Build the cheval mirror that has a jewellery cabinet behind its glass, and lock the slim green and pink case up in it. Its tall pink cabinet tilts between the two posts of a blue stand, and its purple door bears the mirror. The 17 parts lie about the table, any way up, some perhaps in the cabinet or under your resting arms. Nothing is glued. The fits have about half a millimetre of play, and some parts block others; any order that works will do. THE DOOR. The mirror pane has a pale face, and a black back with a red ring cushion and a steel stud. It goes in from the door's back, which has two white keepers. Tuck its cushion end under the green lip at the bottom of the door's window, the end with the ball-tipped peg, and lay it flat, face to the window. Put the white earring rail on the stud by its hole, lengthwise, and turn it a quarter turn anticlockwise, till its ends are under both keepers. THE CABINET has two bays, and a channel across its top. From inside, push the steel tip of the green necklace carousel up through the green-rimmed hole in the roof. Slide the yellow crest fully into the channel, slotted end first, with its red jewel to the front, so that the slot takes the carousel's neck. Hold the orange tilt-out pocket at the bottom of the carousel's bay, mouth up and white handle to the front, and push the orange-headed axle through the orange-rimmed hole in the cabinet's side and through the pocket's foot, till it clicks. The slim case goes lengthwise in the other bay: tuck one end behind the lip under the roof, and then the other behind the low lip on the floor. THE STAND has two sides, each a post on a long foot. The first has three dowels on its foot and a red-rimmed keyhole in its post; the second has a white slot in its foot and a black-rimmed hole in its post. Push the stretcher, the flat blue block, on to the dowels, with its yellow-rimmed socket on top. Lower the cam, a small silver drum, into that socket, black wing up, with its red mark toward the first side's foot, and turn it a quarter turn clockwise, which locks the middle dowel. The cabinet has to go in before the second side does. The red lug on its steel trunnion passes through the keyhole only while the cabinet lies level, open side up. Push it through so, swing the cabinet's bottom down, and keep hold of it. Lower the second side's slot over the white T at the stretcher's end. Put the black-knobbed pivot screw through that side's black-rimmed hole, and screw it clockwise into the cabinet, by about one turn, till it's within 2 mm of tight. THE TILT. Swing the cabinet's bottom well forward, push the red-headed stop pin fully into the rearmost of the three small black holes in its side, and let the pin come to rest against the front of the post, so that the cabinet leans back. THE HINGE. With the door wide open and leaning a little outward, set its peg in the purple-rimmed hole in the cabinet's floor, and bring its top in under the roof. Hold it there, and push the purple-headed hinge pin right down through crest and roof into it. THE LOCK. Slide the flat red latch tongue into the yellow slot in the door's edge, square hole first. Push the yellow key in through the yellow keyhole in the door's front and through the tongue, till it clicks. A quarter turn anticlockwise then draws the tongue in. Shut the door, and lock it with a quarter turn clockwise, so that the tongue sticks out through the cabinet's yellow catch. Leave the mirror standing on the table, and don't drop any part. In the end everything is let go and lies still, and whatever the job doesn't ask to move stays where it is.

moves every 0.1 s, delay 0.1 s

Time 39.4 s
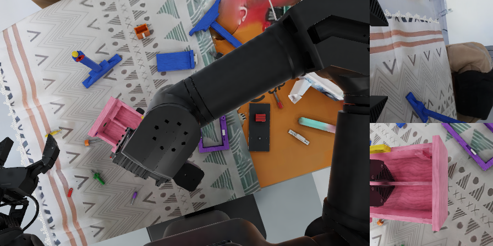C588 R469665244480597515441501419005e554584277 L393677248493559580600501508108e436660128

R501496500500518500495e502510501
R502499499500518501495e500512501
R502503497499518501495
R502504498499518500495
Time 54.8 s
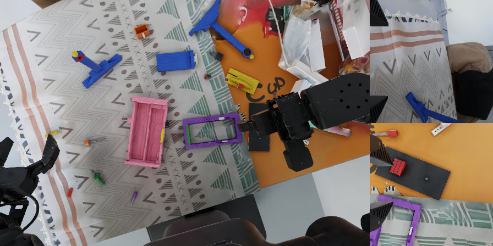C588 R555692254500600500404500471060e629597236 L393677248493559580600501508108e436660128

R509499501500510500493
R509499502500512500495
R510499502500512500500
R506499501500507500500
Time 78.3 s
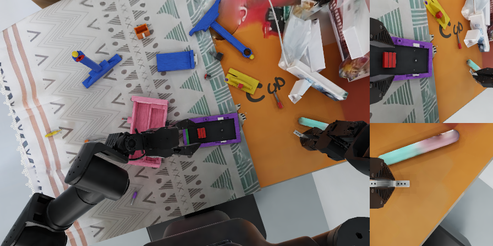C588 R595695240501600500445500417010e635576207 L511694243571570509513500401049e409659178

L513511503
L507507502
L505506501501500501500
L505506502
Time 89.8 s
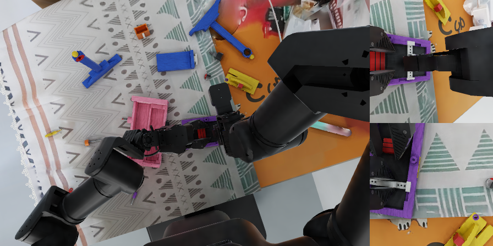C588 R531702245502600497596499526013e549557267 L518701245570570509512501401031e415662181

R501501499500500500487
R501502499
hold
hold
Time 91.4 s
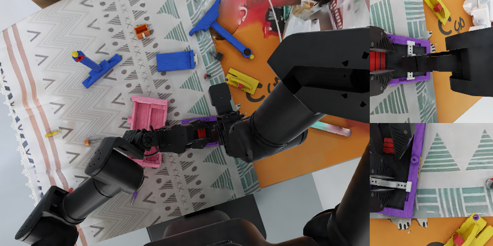C588 R531702245502600497596499527019e549556267 L518701245570570509512501401031e415662181

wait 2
R499491500
R499482501
R497470503
R497463503
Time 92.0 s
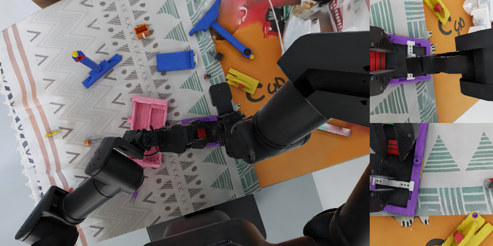C588 R532696245503600496596498527019e552551264 L518701245570570509512501401031e415662181

R496475504
R496491504
hold
hold
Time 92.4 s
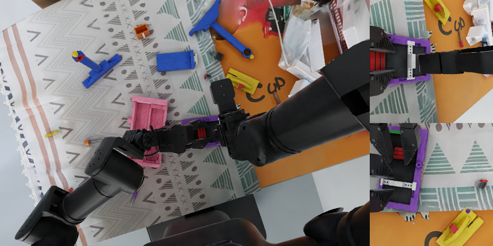C588 R531690246502600497596498527019e558544259 L518701245570570509512501401032e415662181

hold
R494492506499508502500
R488484512499516504500
R482480519500519506500
R483480518500519506500
R483483519500519505500
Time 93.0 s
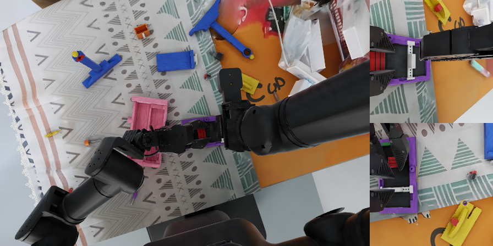C588 R526683250496600495600504501019e567542258 L518701245570570509512501401032e415662181

R483485519499519505500
R483487519499519506500
R484488519500519506500
R484490518500519505500
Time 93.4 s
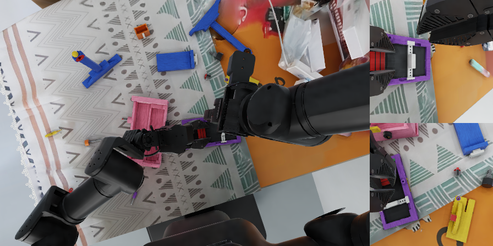C588 R520678257488599495596511474019e575542257 L518701245570570509512501401032e415662181

R483491518499519505500
R483492518499519505505
R484493518500519505505
R484494518500519505507
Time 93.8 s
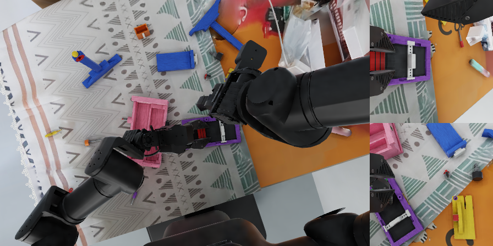C588 R514675264481598499584516448022e578544257 L518701245570570509512501401032e415662181

R485494517499519505500
R485495517499518505505
R484496517499518505500
R485497517499519505500
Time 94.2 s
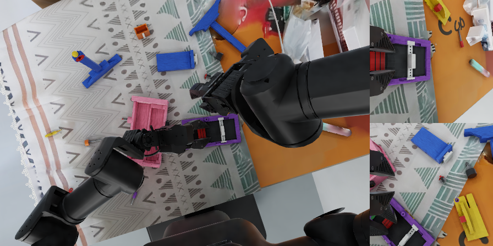C588 R508673270474597503565520427028e578546259 L518701245570570509512501401032e415662181

R485497518499519505500
R485497518499519505500
R485498518499519505500
R486499517499519504500
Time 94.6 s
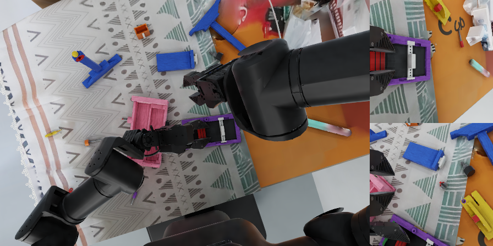C588 R502671277469595509540522411029e577549261 L518701245570570509512501401032e415662181

R486500517499518504500
R485500517499518504500
R486501517499519504500
R486502517499519504500
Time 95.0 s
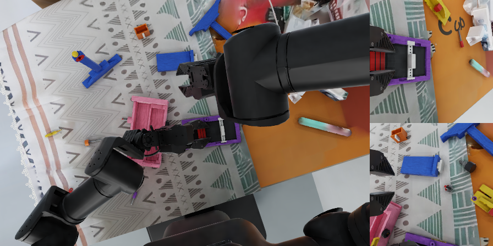C588 R496671283467593517512522403029e574551264 L518701245570570509512501401032e415662181

R487503516499518504500
R486503516499518505500
R486503516499519505500
R486504517499519504500
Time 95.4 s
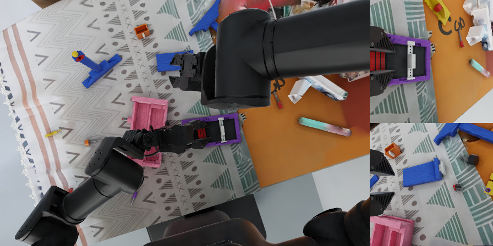C588 R491672290466591524483520403029e571554266 L518701245570570509512501401032e415662181

R485505516499518504500
R486506516499518504500e493516509
R487507516499518504500e494517509
R485508515498519505500
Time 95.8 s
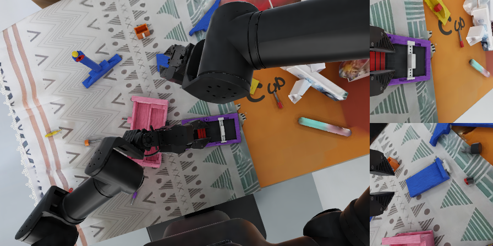C588 R485674297468589532457516411029e567559269 L518701245570570509512501401032e415662181

R486508516498519505500
R486509515499519504500
R487510515499519504500
R486512514498518504500
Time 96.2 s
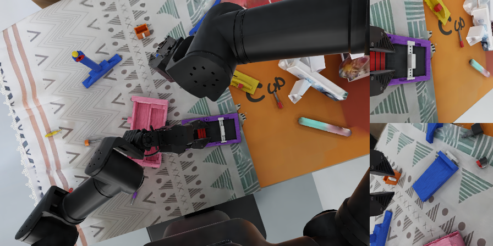C588 R480677303472588539432511427029e564565272 L518701245570570509512501401032e415662181

R487514515498518504500
R487515514499517504500
R489515511499514503500e491523507
R491513508499511503500e493521505
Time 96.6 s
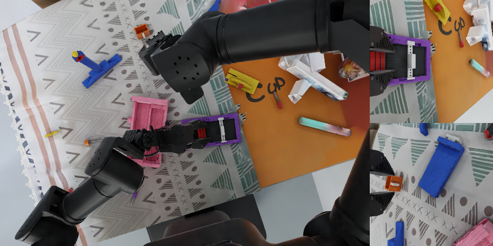C588 R475682309478587544416506446029e560572275 L518701245570570509512501401032e415662181

R495508503499506502500
R497507503499505501500
R495506505500506501500
R495507504500506501500
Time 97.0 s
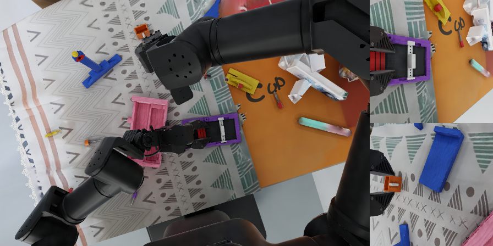C588 R473685312479587545411503454029e558577276 L518701245570570509512501401032e415662181

R496506503500505501500
R497505504500505501500
R497505503499504501500
R496506503499504501500
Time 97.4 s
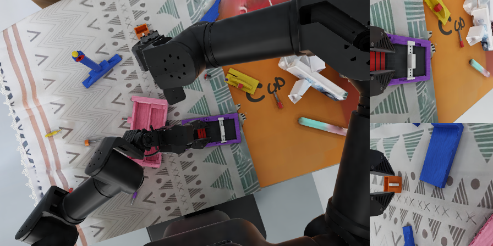C588 R472687313481587546408501460029e556580276 L518701245570570509512501401032e415662181

R497504503500504500500
R499502501e500508501
Re503506501
hold
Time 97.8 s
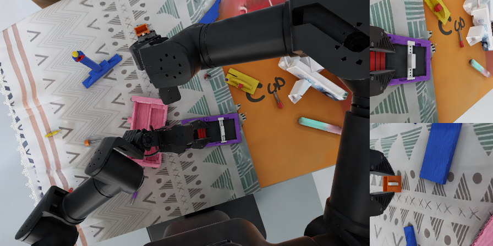C588 R471688313482587546407501463029e555582277 L518701245570570509512501401032e415662181

hold
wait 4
R498513506501499501492
R495525512502499501492
R497529511501499500491
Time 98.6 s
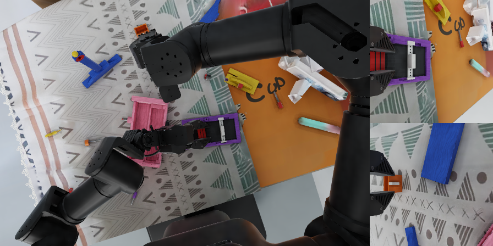C588 R470692317481586548407500463023e554585277 L518701245570570509512501401032e415662181

R496525509500499500495
R498518508e495518500
R498515505e497518500
R498509502
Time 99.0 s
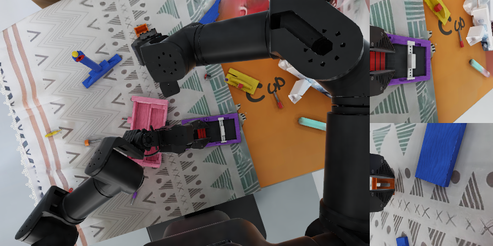C588 R469700320481586548408500462019e551591277 L518701245570570509512501401032e415662181

R498503500
R497500499500500500481
R498500498500500500481
R498500498500500500488
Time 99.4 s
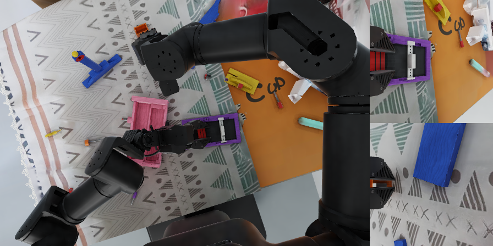C588 R469700321481586548407501462005e551593277 L518701245570570509512501401032e415662181

R498500498500500500495
R498500498500500500495
R498500498500499500495
R498492498
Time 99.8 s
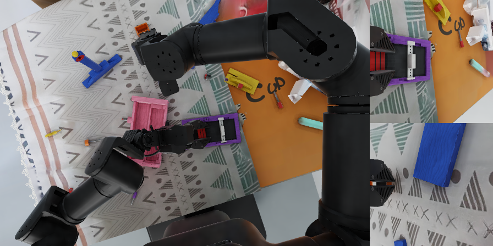C588 R469700321481586548407501463005e551592277 L518701245570570509512501401032e415662181

R498483498
R499477500
R499476501
R499485500
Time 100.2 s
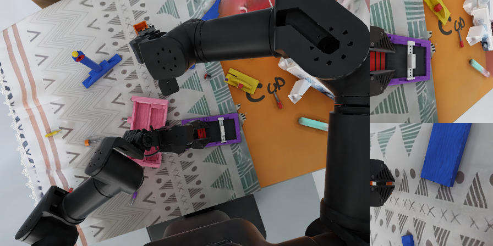C588 R469693320481586548408501462005e553590277 L518701245570570509512501401032e415662181

R498494500e504501501
Re503504501
hold
hold
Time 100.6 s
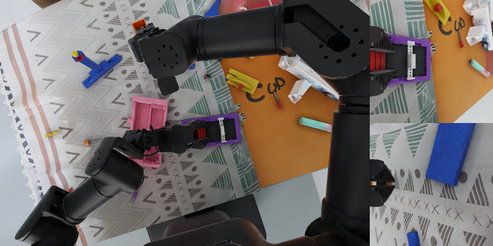C588 R468692320481586548408501462005e554589277 L518701245570570509512501401032e415662181

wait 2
L500500500500500500517
L500500500500500500517
L500500500500500500515
L500500500500500500507
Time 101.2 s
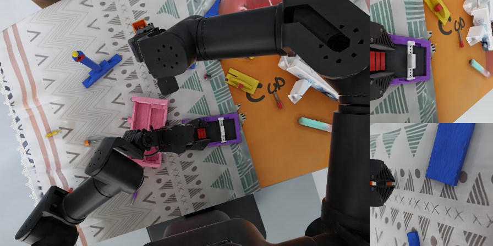C588 R468692320481586548408501462006e554589277 L518701245570570509512501401046e415662181

hold
hold
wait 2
L490491499
L481482498
